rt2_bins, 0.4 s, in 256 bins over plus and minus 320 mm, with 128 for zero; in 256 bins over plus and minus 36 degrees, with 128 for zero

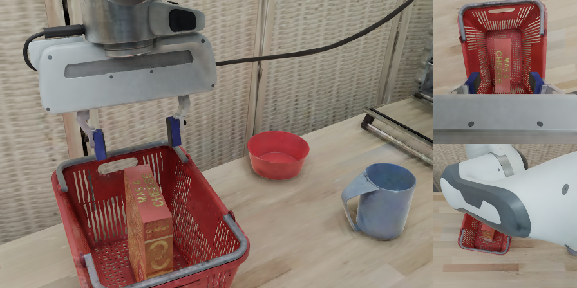R 418 304 238, -18 4 -98, 23 97 0, 78. Camera -75 512 558, 72 -47 -52, -54 -84 1

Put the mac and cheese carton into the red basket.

0 128 128 126 128 128 128 0
